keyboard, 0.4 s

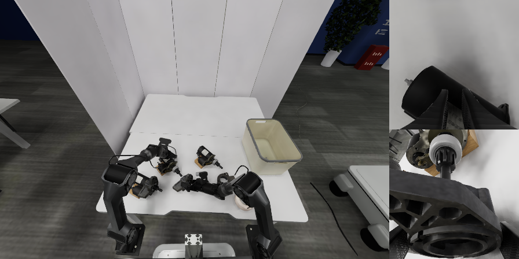R -26 867 384, -80 46 40, 60 66 45, 82. L -163 818 552, 14 87 47, 96 0 -28, 13. Camera 913, 1 72 69, 100 -2 0

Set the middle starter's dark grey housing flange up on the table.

R> a3 f1 s4 q1 x41 L> x1
